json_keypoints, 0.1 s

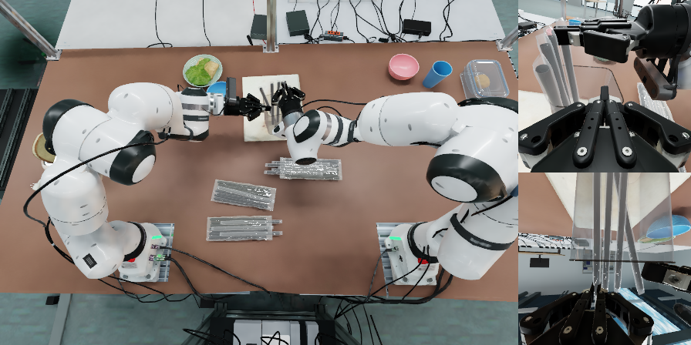R 572 -43 237, 97 16 -17, -17 99 -1, 9. L 498 20 191, 3 -98 -21, -98 -7 18, 0. Camera -54 28 1051, 31 3 -95, 0 -100 -3
{"right": {"points": [455.5, -63.2, 256.9, 574.5, -57.7, 236.7, 569.6, -29.1, 236.5]}, "left": {"points": [494.3, 137.3, 215.5, 488.4, 19.2, 192.5, 508.0, 20.6, 188.9]}}

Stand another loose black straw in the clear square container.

{"right": {"points": [456.4, -56.5, 254.6, 575.0, -45.6, 237.3, 571.5, -25.9, 237.0]}, "left": {"points": [495.1, 137.6, 203.5, 489.2, 20.0, 178.0, 509.0, 21.6, 174.3]}}
